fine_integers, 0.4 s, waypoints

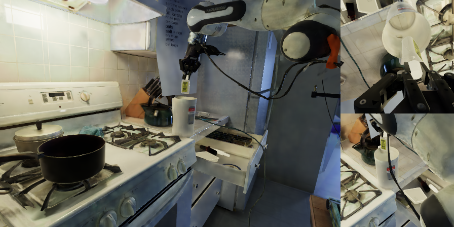R 750 -225 501, 27 -10 -96, 33 94 0, 23. Camera 275 661 514, 52 -83 -21, -84 -55 7
75038,-22482,50100,4832,28092,-751,2274

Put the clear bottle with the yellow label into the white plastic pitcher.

74911,-22514,43461,4782,28078,-705,0
